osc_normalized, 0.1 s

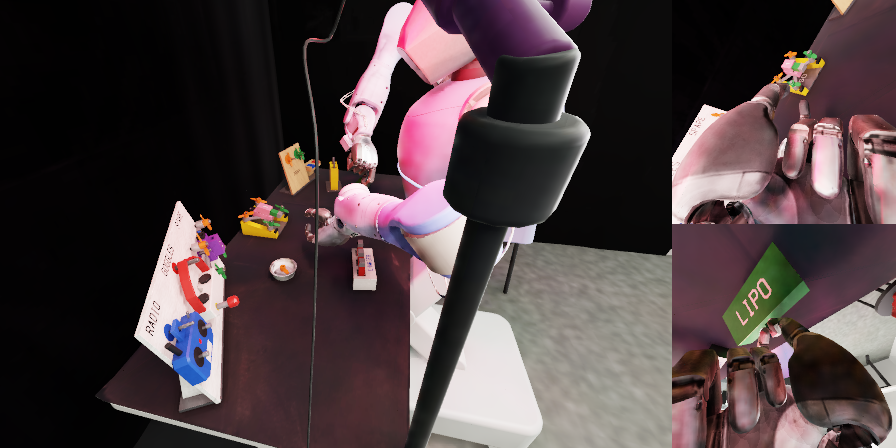R 274 -152 131, 11 1 -99, 6 -100 -1, 6, tips -45 -82 194, -43 -94 193, -28 -75 101, -8 -76 93, 11 -84 84. L 426 99 119, 64 -76 -10, -6 8 -100, 26, tips -47 78 194, -46 111 193, -28 79 96, -7 80 91, 13 87 82. Camera 236 816 597, 12 -82 -55, -99 -15 0

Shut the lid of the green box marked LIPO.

[-0.032, -0.002, -0.015, -0.002, 0.021, 0.001, 0.90, 0.000, 0.000, 0.000, 0.000, 0.000, 0.000, 0.000, 0.000, 0.000, 0.000, 0.000, 0.000, 0.000, 0.000, 0.000, 0.000, 0.000, 0.000, 0.000, 0.000, 0.000, 0.42, 0.000, 0.000, 0.000, 0.000, 0.000, 0.000, 0.000, 0.000, 0.000, 0.000, 0.000, 0.000, 0.000, 0.000, 0.000]
